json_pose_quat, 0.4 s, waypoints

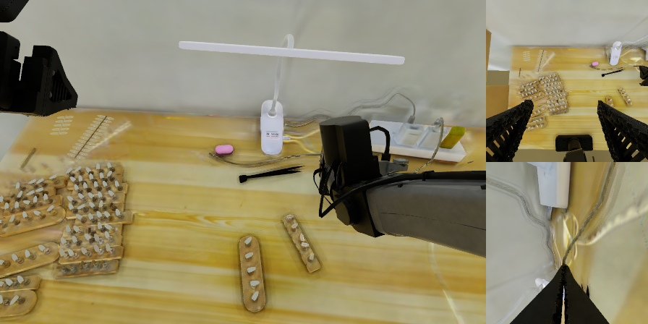R 405 -140 57, 77 -8 -64, -64 2 -77, 3. L 279 268 323, 50 -2 -87, -3 -100 0, 94. Camera 43 -10 559, 56 9 -83, 9 -100 -4
{"right": {"position": [0.405, -0.140, 0.057], "rotation": [0.279, -0.623, 0.656, -0.322], "gripper": 0.003}, "left": {"position": [0.279, 0.268, 0.323], "rotation": [0.004, 0.966, -0.017, 0.259], "gripper": 0.094}}

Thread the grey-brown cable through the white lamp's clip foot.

{"right": {"position": [0.424, -0.149, 0.019], "rotation": [0.146, -0.638, 0.650, -0.387], "gripper": 0.000}}
